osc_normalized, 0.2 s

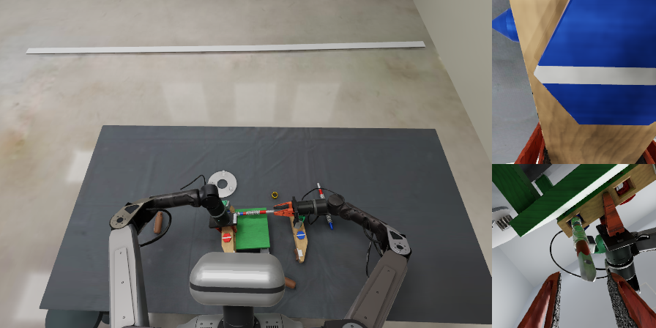R 447 -135 148, -5 99 -15, -82 4 57, 34. L 371 60 114, -24 -23 -94, 4 -97 23, 46. Camera 52 -24 1212, 50 1 -87, -1 -100 -2

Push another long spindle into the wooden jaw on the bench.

[0.005, -0.015, 0.001, 0.000, 0.000, 0.000, 0.30, 0.000, 0.000, 0.000, 0.000, 0.000, 0.000, 0.96]
